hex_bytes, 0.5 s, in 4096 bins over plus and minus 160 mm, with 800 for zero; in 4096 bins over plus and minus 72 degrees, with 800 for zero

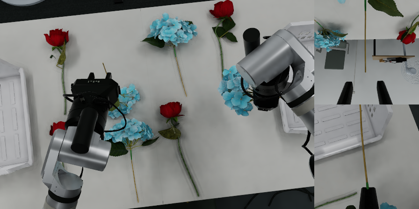R 322 771 151, 37 92 -16, -22 -8 -97, 1. L -158 718 192, 4 59 80, -100 6 1, 40. Camera 962, 0 99 16, 100 0 0

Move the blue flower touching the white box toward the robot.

80CA6A839716825BF1FFF8008008008008008008DE
